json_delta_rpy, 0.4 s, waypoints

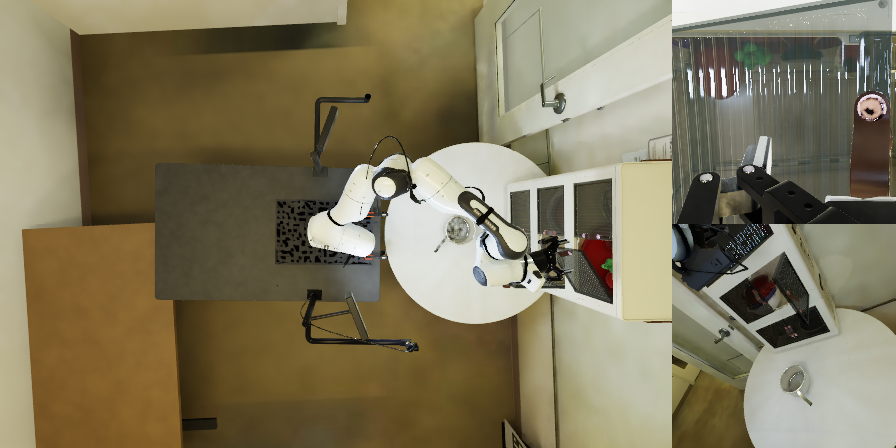R 763 -52 669, 96 18 -22, -17 98 4, 89. Camera -9 73 2016, -1 -2 -100, 100 1 -1

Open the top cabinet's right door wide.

{"arm": {"position": {"x": -7.7, "y": -30.2, "z": 1.4}, "rotation": {"roll": -2.6, "pitch": 0.6, "yaw": -2.4}}}
